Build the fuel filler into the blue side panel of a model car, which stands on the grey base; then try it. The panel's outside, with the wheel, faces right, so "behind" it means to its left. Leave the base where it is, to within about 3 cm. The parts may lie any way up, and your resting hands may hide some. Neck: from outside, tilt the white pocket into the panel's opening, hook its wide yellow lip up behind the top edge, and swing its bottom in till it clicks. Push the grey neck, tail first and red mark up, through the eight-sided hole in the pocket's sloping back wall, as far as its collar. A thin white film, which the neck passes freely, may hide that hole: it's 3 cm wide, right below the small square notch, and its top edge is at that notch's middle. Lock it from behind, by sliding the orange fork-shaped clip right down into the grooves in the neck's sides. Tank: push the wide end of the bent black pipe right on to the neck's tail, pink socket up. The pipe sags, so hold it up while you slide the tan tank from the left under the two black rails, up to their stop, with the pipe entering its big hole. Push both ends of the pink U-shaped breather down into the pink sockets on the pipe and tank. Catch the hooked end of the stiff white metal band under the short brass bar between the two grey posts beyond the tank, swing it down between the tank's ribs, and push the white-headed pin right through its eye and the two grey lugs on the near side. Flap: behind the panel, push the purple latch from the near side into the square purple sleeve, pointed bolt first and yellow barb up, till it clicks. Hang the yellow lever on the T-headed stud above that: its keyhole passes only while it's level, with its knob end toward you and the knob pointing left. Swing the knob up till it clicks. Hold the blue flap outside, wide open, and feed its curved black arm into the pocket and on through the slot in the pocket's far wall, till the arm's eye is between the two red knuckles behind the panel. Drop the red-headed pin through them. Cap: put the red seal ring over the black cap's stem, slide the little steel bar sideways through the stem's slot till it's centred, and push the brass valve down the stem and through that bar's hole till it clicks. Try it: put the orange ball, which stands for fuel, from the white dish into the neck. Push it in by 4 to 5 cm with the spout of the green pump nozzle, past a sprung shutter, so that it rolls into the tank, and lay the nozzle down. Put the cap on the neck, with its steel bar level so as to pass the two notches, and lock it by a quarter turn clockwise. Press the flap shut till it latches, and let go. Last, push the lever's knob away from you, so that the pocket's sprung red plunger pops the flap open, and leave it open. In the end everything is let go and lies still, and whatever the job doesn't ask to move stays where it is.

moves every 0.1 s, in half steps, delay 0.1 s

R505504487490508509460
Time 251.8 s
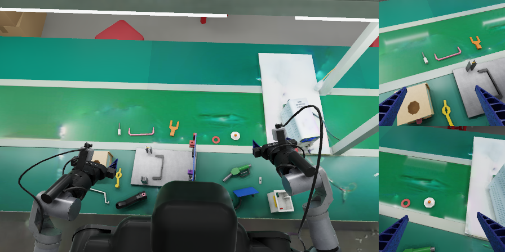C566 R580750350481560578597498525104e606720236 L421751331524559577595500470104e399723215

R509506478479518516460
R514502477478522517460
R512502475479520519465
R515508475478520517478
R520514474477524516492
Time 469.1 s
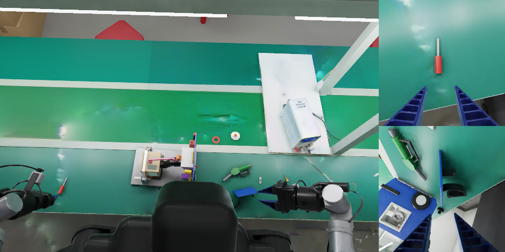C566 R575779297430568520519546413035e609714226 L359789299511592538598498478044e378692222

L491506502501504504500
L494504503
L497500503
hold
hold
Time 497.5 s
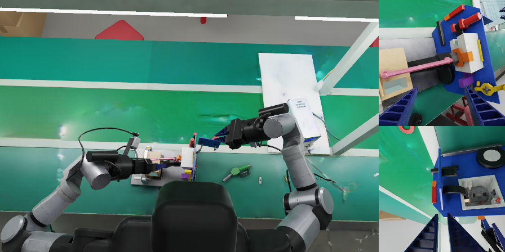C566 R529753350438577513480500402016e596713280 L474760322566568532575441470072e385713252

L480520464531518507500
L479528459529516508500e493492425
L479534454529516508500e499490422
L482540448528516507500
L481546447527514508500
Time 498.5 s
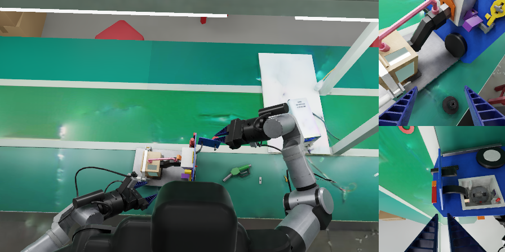C566 R529753350438577513480500402016e596713280 L466777301570556545565477428072e383705223

L480556445518510508500
L484552450512508510500
L487536468507504507500e579560382
L493514487e571554400
L483502508e528516463
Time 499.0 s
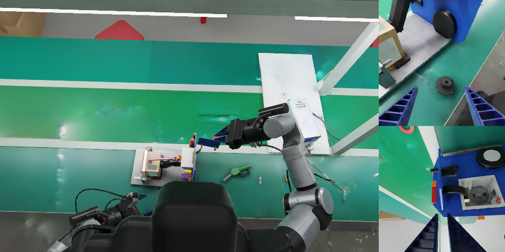C566 R529753350438577513480500402016e596713280 L464786292569555546562487423072e387707214

L494502503
hold
hold
hold
hold
R503500500
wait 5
L497504497504488510500
L495508494510476520500
L503502486515474516500
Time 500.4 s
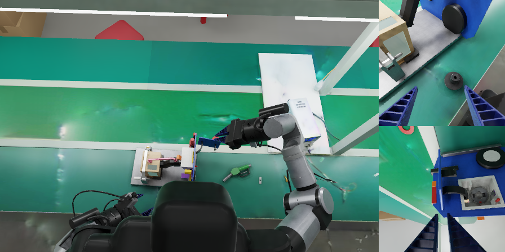C566 R530753350438577513480500402016e596713280 L462788292560559554569496427072e394708206

L499504487515474513500
L496508487521478508500e546492455
L498510486528482504500e505488487
L498518477521496500500
L500520476516506494500
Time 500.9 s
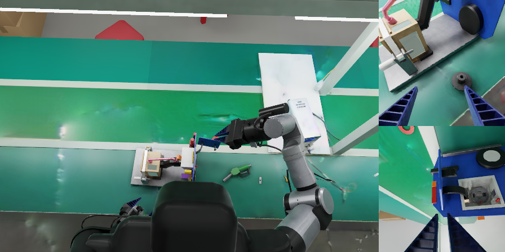C566 R530753350438577513480500402016e596713280 L461790289546549574580515441072e403708197

L498516483510518491500
L501516480502526490500e433496583
L499510490503520494500e461496555
L498510491494516497500
L500510492489518497500
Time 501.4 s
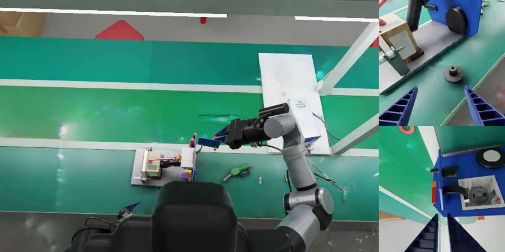C566 R530753350438577513480500402016e596713280 L460793285561543567570512430072e387706215

L500506494490520498500
L500506492486522499500
L499508490480522502500
L503504494484518501500
L503500497494510500500
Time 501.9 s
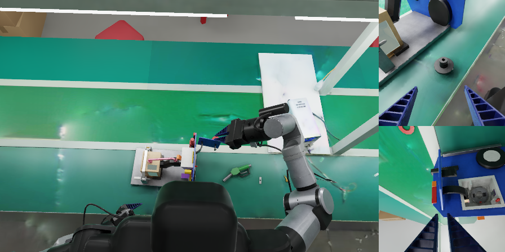C566 R530753350438577513480500402016e596713280 L460794283571550549556501417072e380702229

hold
hold
hold
hold
L519512512499498501487
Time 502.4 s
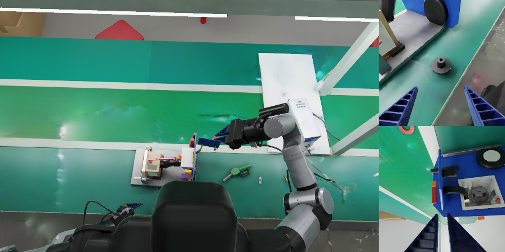C566 R530753350438577513480500402016e596713280 L460794283572550548555501416072e379702232

L536522524499498501487
L526512520500500497492
L518514516
L523518517
L528516515
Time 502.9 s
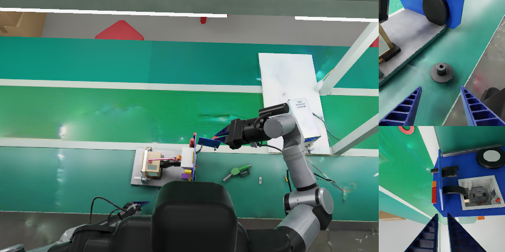C566 R530753350438577513480500402016e596713280 L467799288572550548555500417059e382708232

L519514512
L515512511
L514510509
L510506505
L507506505
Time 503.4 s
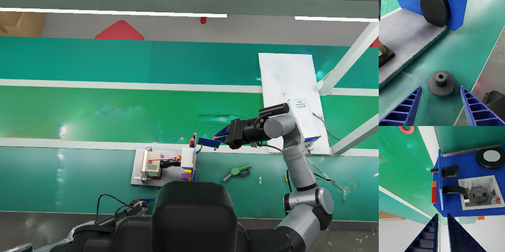C566 R530753350438577513480500402016e596713280 L471802290572550548555500417059e385714233

L507506505
L510506505
L508506503
L507504505
L506504503
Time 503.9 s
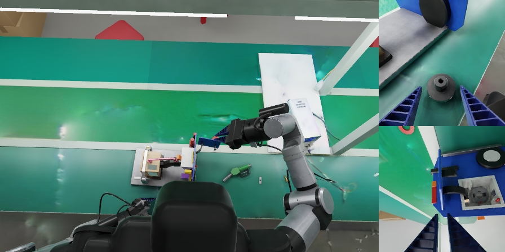C566 R530753350438577513480500402016e596713280 L473803291572550548555500417059e386715233

L504502502500500500460
L501502501500500500460
L500502500501500501460
L500502500500500500460
L500502497499500501460
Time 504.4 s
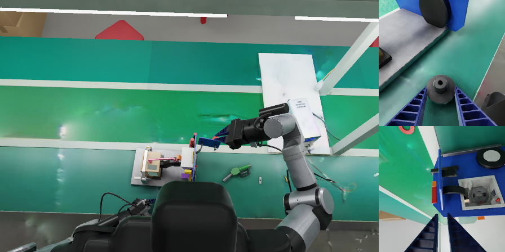C566 R530753350438577513480500402016e596713280 L473803292572550548555500417041e386716233

L499502499499500501460
hold
hold
hold
hold
R530498503499506499536 L500482500
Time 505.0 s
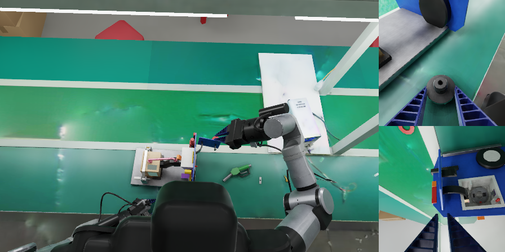C566 R530753350438577513480500402016e597712279 L473803292572550548556500417041e386715233

R559500505497512494536 L499464501
R572500507499514493522 L503450506
R541500503499508496500 L504466504
R532516511497508497500 L502458517504502499490
R539534519497512494500 L497442530504506499490
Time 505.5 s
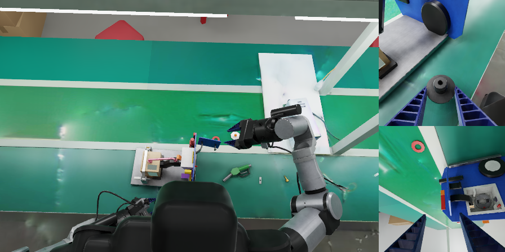C566 R543754352442580517471499404052e601711277 L473795292572551547555500416041e383711232

R542536522497514494500 L497438532504506499490
R525534515499510496500 L499438534506506500490
R513534518499508496500 L498434537504506499490
R506536516497506497500 L500432538506508497490
R508534517497506497500 L505434538507508499490
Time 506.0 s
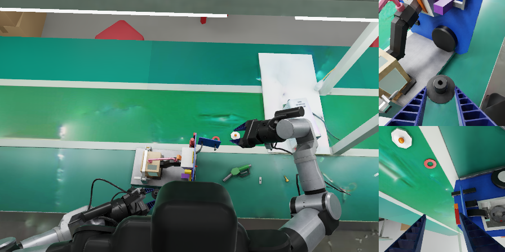C566 R550763357447582521462499407052e600712277 L471780301574550544550502414041e378701239

R508534517499506496500 L511434539506510500490
R506530516500506497500 L511440536506508500490
R506532516500506497500 L521444538508510500490
R509536519499506496500 L531444537507512502490
R506530516497506497500 L531448534507512502490
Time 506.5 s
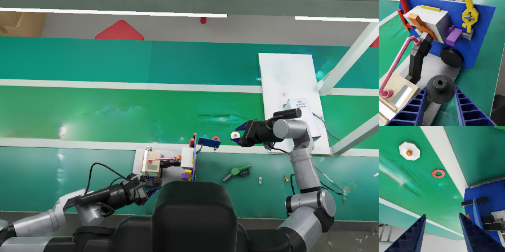C566 R552771361451584523457500410052e597714279 L474766310577550540543506410041e376693249

R506528516499506499500 L538452533508512500490
R508532517500506497500 L545456535507512502490
R506532516499506496500 L550454533507512502490
R501528513 L550452530508514503490
R497526511499504499500 L554452529508514503490
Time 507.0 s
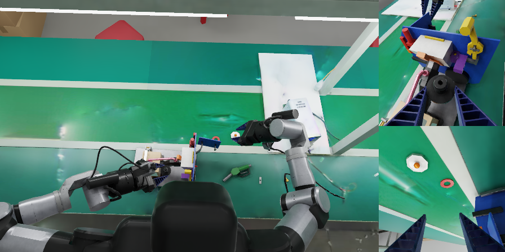C566 R554779365454585525452500412052e594715281 L484756319579551535533512407041e378692262

R497524508 L553452528511514503490
R494524508500504497500 L550450525511514503490
R495526510 L550448522511516506490
R493524507499502499500 L549448521512514508490
R490520504 L550448519512514508490
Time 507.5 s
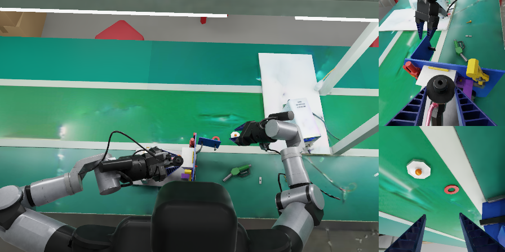C566 R554785367457586525449500414052e591716282 L496744325580553529521521405041e384694275

R482518501 L555444515512516508490
R480516499 L550450514512514508490
R480520496 L556464508514514509490
R479522498 L566476507515514511490
R483518496 L555482504511512506490
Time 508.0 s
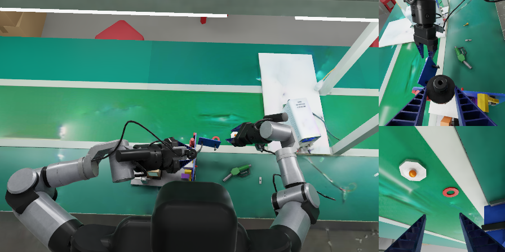C566 R549790367457586526449500414052e588718283 L510735328578558525506533406041e394695288

R483514496 L554498499508510506490
R482516498 L561512498511508509490
R478516496 L563510494510508507490
R487510498 L534504496504506504490
R492508497 L527504500506504503490
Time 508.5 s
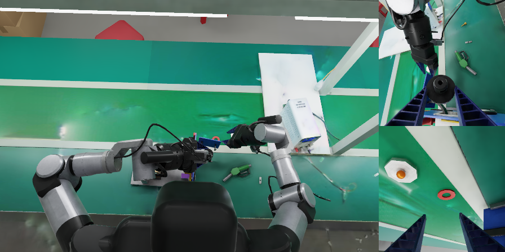C566 R546793366457586525449500414052e586720283 L523737327576561524498539408041e407700298

R490508498 L531508499506504503490
R487510498 L534508493503504503490
R489508500 L526506498504504502490
R493506498 L520502498504504502490
R494504500 L517502498
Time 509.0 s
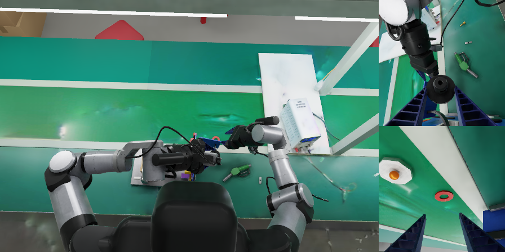C566 R544794366457587525449500414052e585721283 L529739327574563524494542410041e414702301

R493504498 L517500498503502500490e518514502
R493504498 L513500499
R494504500 L511500498503502500490
R494502500 L511500500
R494502500 L511500498
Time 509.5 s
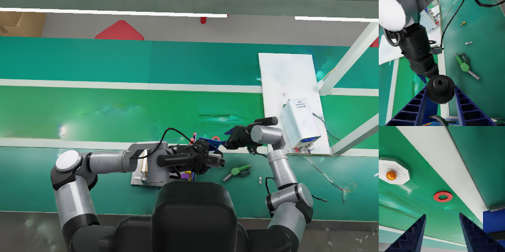C566 R543795366457587525449500414052e585721283 L532740327574563524492543410041e417703302

R494502500 L510498499501502501490
R494502500 L507498499
R497502500 L504496499
L503496497
L503496497
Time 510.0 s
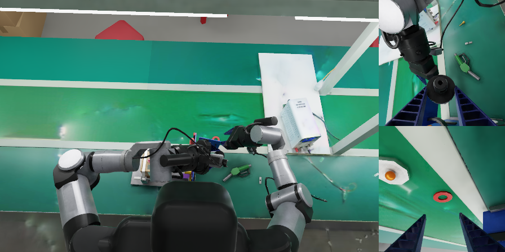C566 R543795366457587525449500414052e584721283 L533741327573564524492544410041e418703302

L503496497
L503496497
L501496499
L503498500
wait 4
R496504501500502500494
R493506504500502500494
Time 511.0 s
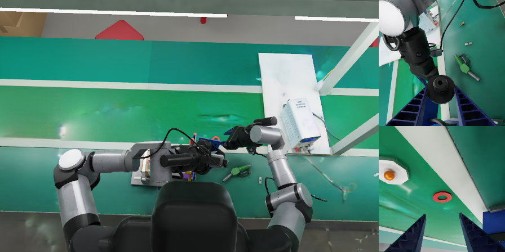C566 R542796366457587526449500414050e584721283 L533740327574563524491544411041e418703303

R493508504
R494508505
R494508505
R494508505
R493508507
